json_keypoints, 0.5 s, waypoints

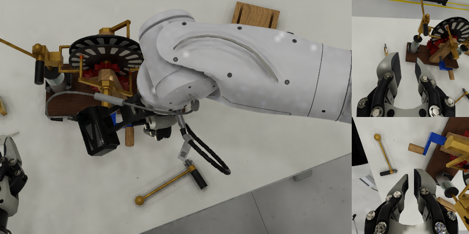R 451 22 144, 1 22 -98, 100 6 3, 9. L 469 247 193, 93 -24 -28, -19 -96 21, 26. Camera 204 50 925, 30 -9 -95, -29 -96 0
{"right": {"points": [449.6, -3.8, 261.2, 436.4, 21.3, 143.7, 465.5, 23.0, 144.4]}, "left": {"points": [357.8, 276.8, 226.7, 464.7, 225.3, 197.8, 473.5, 269.5, 188.2]}}

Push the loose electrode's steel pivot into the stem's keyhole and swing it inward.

{"right": {"points": [369.2, 29.4, 188.8, 354.2, 28.2, 68.9, 381.3, 35.6, 68.8]}, "left": {"points": [350.9, 314.9, 229.3, 464.3, 276.7, 204.5, 470.3, 322.3, 204.4]}}
